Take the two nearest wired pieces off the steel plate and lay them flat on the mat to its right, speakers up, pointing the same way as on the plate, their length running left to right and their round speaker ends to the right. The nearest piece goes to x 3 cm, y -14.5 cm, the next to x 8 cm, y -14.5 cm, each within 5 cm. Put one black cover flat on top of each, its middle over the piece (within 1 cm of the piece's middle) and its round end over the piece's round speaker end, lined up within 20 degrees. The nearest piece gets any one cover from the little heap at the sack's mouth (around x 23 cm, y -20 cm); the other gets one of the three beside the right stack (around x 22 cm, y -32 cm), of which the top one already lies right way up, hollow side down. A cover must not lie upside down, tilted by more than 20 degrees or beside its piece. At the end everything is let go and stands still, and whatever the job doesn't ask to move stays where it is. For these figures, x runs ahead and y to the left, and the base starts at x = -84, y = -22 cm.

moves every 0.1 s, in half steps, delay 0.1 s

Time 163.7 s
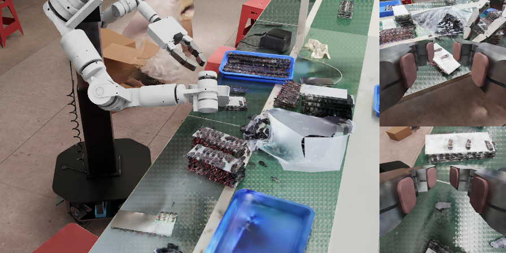C534 R519766680508571570599501488035e432706601 L508740730566546441432504427048e381731842 E500528

R503494527516506500500
R502498518510504499500
R502498518510506499500
R505498525514506498500
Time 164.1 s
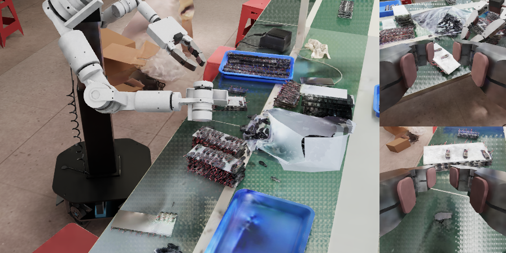C534 R520764685512564576599501484036e428709602 L508740730566546441432504427048e381731842 E500528

R504500529518506498500
R505500527518508498500
R503502527516508498505
R502504529517506496505
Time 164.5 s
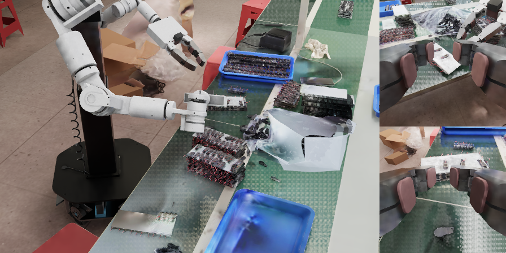C534 R522764690517553583598502479037e423712605 L508740730566546441432504427048e381731842 E500528

R504504529517506496500
R505504527516508498500
R502502516510504499500
R500504516508504499500
